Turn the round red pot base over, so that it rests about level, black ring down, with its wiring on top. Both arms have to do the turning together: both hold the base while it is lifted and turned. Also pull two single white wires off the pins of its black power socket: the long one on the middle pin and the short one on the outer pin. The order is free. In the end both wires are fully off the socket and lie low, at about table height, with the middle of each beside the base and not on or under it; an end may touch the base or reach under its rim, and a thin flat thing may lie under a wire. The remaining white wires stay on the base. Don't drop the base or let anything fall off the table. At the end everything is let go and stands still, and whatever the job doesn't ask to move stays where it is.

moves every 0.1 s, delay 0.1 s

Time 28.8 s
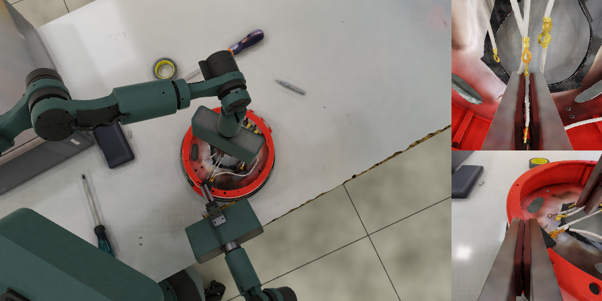C582 R485725258460542581590500544000e506706128 L496732279491598483588500453002e433641281

hold
hold
L500498499
L499496498
L499487498
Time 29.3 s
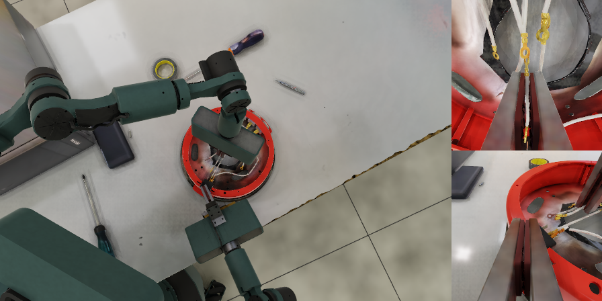C582 R485725258460542581590500544000e506706127 L496731278491598483588500452002e432639282

L499480498
L492476504501500498499
L484474508501500496499
L472478518502500493499
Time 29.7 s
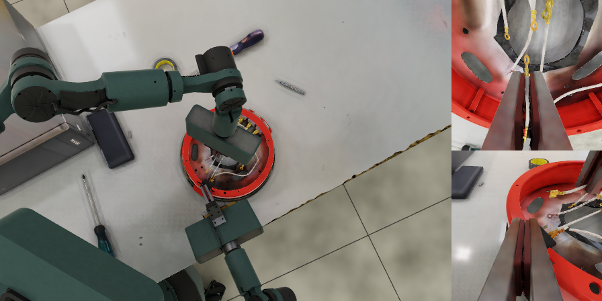C582 R485725258460542581590500544000e506706127 L493724278492598483588499452002e428629288

L462485524502500491499
L453492530503499489499
L448496531503499488499
L452504529503500490499
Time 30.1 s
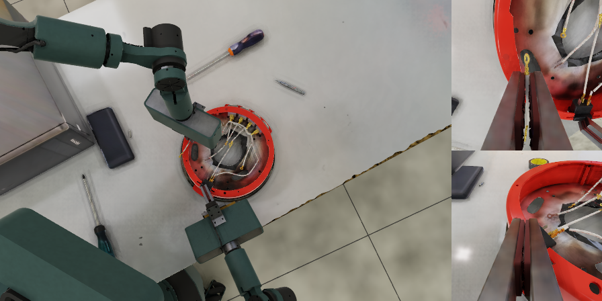C582 R485725258460542581590500544000e506706127 L476719287506599486587488452002e408614306

L458510525502499491499
L470523517501499493499
L480534512501500496499
L490540505
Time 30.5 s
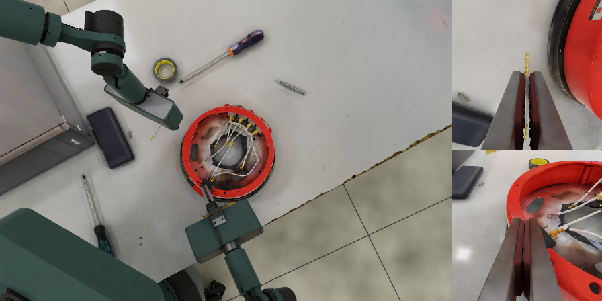C582 R485725258460542581590500544000e506706127 L461726297518598489585479452002e390612317

L496540501
L499531499
L499523499
L500514500
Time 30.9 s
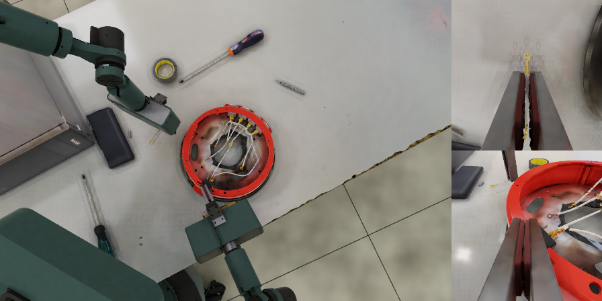C582 R485725258460542581590500544000e506706127 L458740298518598489586479453002e391621318

L500508499
L500503499
hold
hold
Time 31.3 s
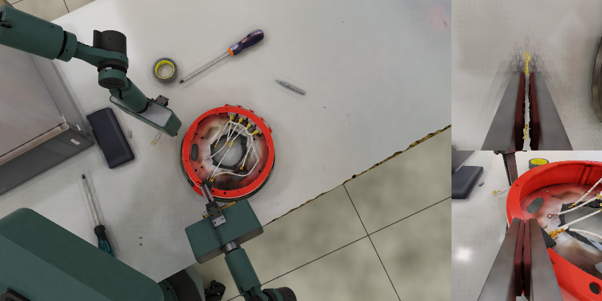C582 R485725258460542581590500544000e506706127 L459743297518598489585479452002e392623318

hold
L500500501500500500514
L500500501500500500511
L500496500
L500493500
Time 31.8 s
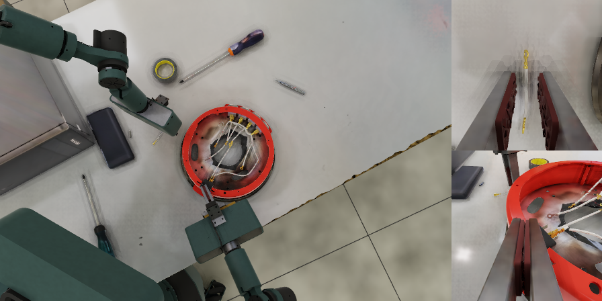C582 R485725258460542581590500544000e506706127 L459743298518598489585479452013e392623318

L500482501
L500472500
L504461499
L506455498
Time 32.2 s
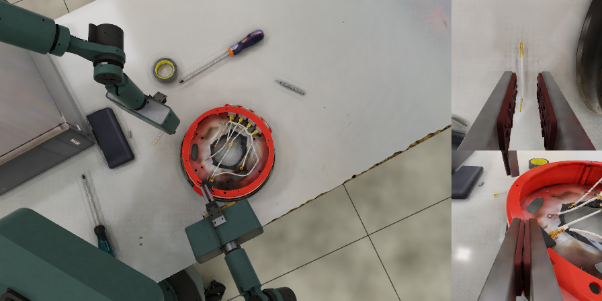C582 R485725258460542581590500544000e506706127 L459734297518598489585479452012e391617317

L517461491499500503500
L527469485498500505500
L538483475497500506500
L546493471497500508500
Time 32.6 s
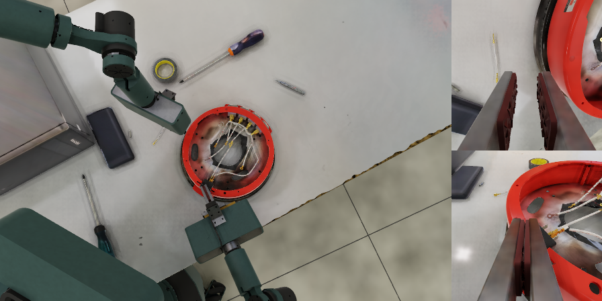C582 R485725258460542581590500544000e506706127 L467719293513598487587482453012e397611313

L550499466496501509500
L550502465496501509500
L541510470497501508500
L533516475497501506500
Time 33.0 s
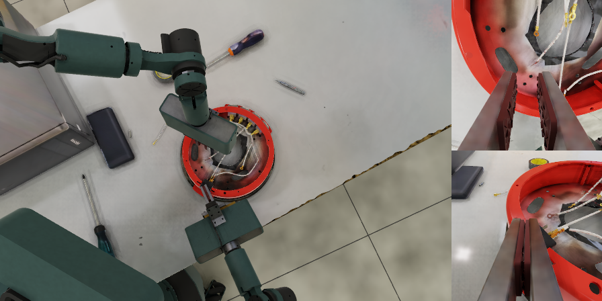C582 R485725258460542581590500544000e506706127 L488719280501598483588491453012e419619299

L520520484498500504500
L511523489
L504519495
L501513498
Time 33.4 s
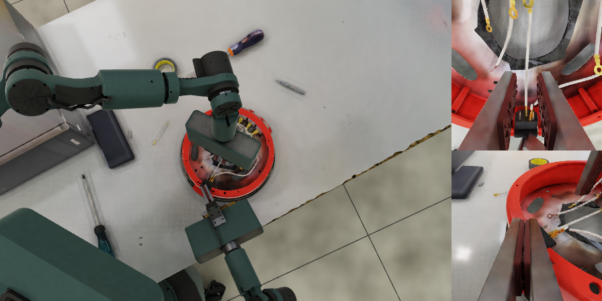C582 R485725258460542581590500544000e506706127 L496727274496598481588494453012e429630288

L500507499
L500502500
hold
hold
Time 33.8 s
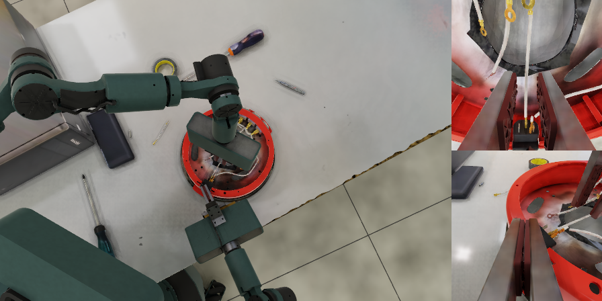C582 R485725258460542581590500544000e506706127 L496729274496598481588494453012e430633287

L500503500
R500502499499499500500 L499507499500502500500
R500504499 L499510499
R500504499 L500510498
R500504498499500499500e493498500 L500508498
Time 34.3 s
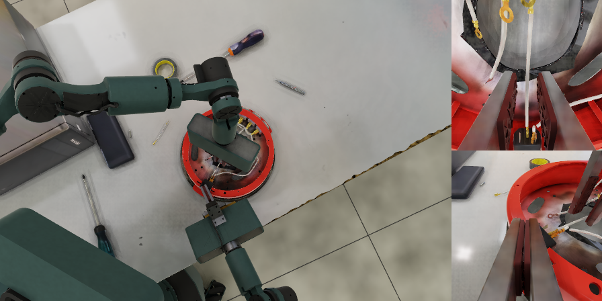C582 R485725258459542581590501544000e507706128 L496732274496598481587494452012e430634286

R500504498e492498500 L499506499
R499505498 L500503500500500500487
R500506498498500499500 L500500500500500500487
R500504498
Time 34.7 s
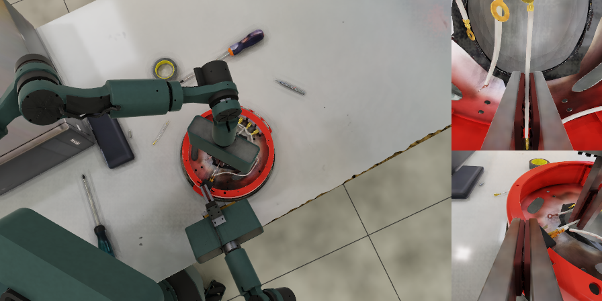C582 R485725258460542581590500544000e505706128 L495734274496598481587494452002e430636286

R500504498
R500504498 L501500502
R500503499 L502500503
R500504499 L502500504
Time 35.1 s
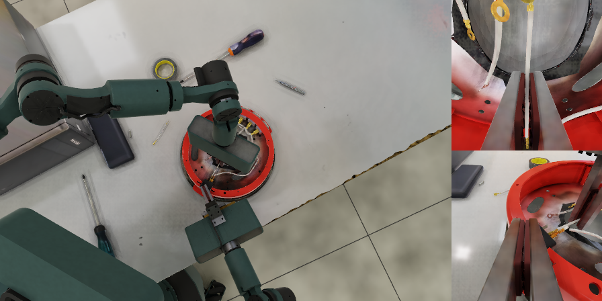C582 R485725258460543581590500544000e504706128 L495734274496598480587494452002e430636286

R500504498 L503501506
R500504498 L504501506
R500504499 L503501506
R500504499 L503500506
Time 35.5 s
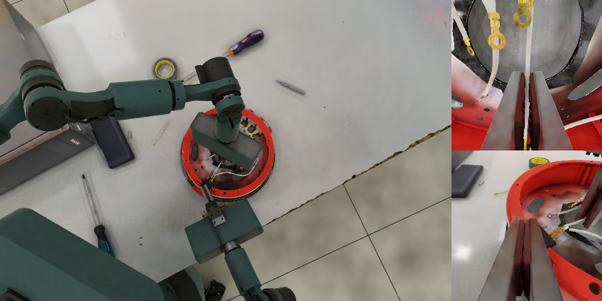C582 R485725258460543581590500544000e504706128 L497734276496598481587494452002e431639284

R500504498e494498500 L503500505
R500504498e493498500 L502501503
R500503499 L501501502
R500499500500500501500 L501499501
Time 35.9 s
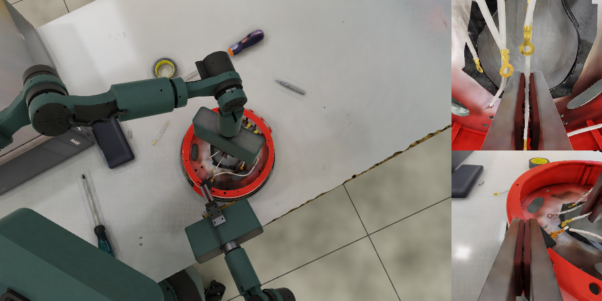C582 R485725258460543581590500544000e503705128 L498734279496598481587494452002e432641283

R500495502501500501500 L500498500
R500497501 L500498500
hold
hold
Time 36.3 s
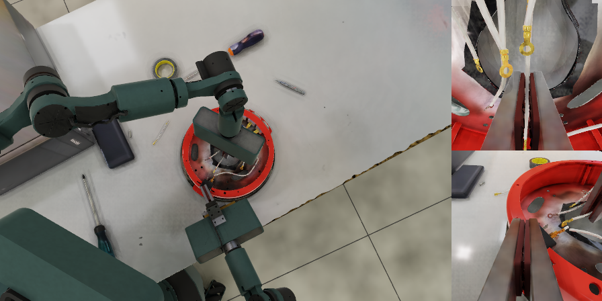C582 R485725258460543581590501544000e503705128 L498734278496598481587494452002e432641282

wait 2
R500498500 L501498499
R500495500 L502496499
R502488497 L504488498
R505483494 L505481497
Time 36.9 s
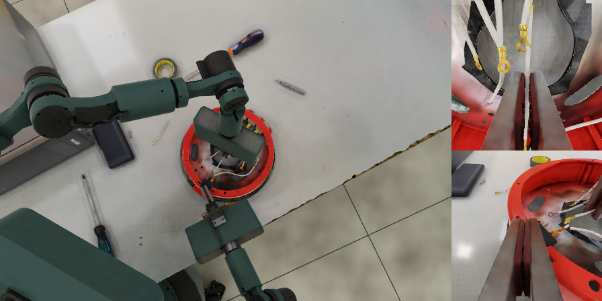C582 R486724257460544580589501545000e503705128 L499733278496598481587494452002e432640283

R511479487501500500540 L500475500
R516477480501500500540 L494471503501500498498
R519480476500500500540e501496485 L480474512502500495498
R520482476500500500540e502496485 L468479519503499494498
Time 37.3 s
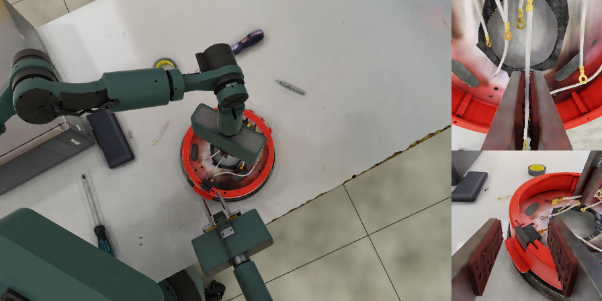C582 R491715251460543581590501545039e503704125 L497723278497598481587493451002e428629288

R515488482500500500538 L455487527504499492498
R509492488500500500522 L447494528504499490498
R504496494500500500505 L447502528503499490498
R501498499 L453508525503499491498
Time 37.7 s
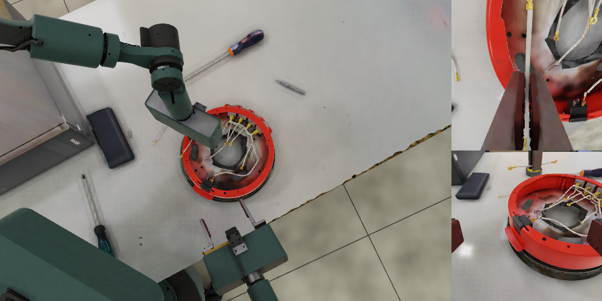C582 R496711244460543580589501545086e504703120 L478719287510599486586485451002e409613306

L465522518503498494498
L477532512502499496498
L488538506
L495542502
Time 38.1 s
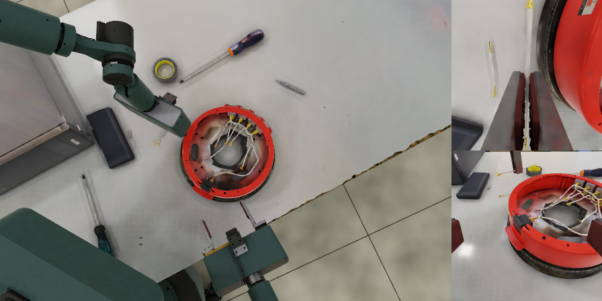C582 R496711244459544580589501545086e504703120 L465729295518598490585479452002e396613314

L499533499
L499524499
L499515499
L500508499
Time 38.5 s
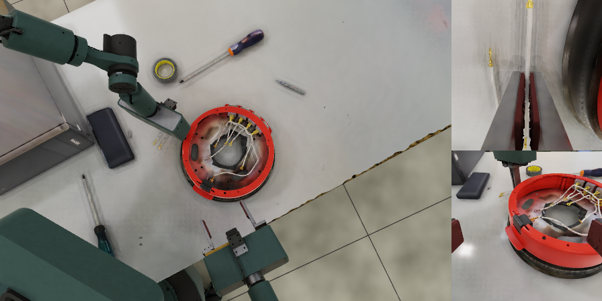C582 R496711244459544580589501545086e504703120 L464741295518598489586479453002e398621315

L499503500
hold
hold
hold
L500500500500500499514
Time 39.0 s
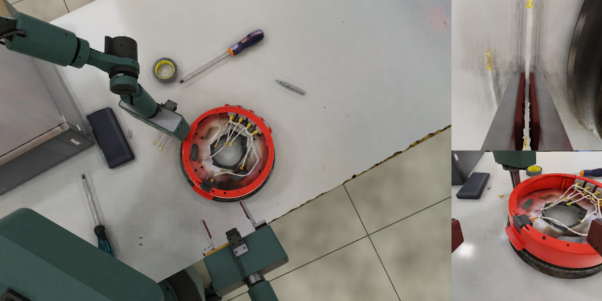C582 R496711244459544580589501545086e504703120 L464743295518598489586479453002e398622315

L500500500500500499511
L500497500
L500494500
L500485500
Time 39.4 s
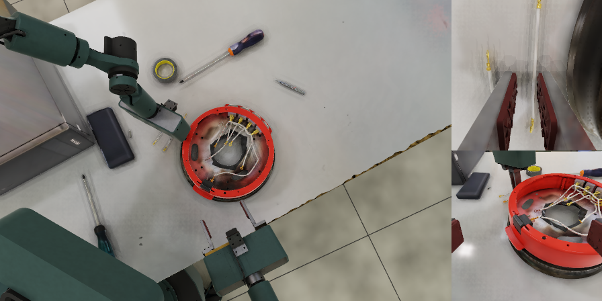C582 R496711244459544580589501545086e504703120 L464743295518598489585479452013e398621315

L500476500
L501465500500500500540
L501458501500500500540
L501458501500500499540
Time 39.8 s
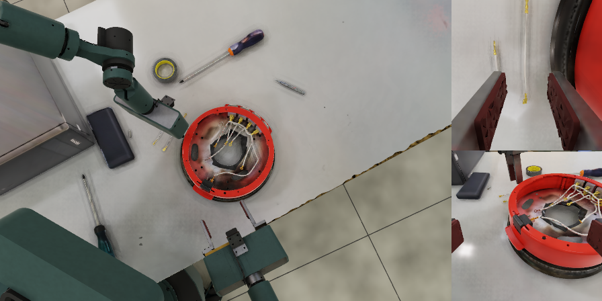C582 R496711244459544580589501545086e504703120 L464731295518598489585479452035e395614315

L501461501500500499540
L501472501500500500524
L501481501501500500507
L500491500
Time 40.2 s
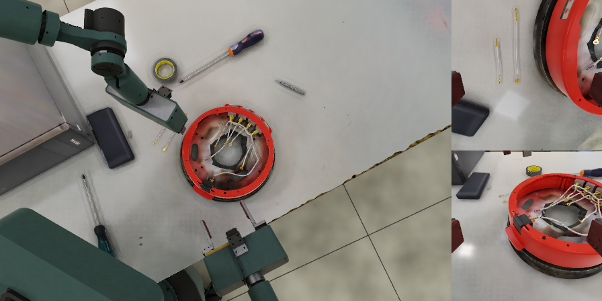C582 R496711244459544580589501545086e504703120 L464717295518598489585479452085e391606314

L500498500
hold
hold
hold
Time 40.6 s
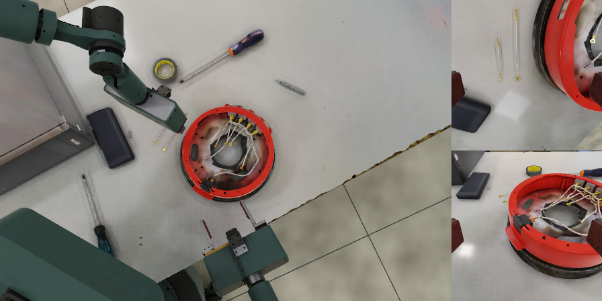C582 R496711244459544580589501545086e504703120 L464715295518598490585479451085e391604314

hold
hold
hold
hold
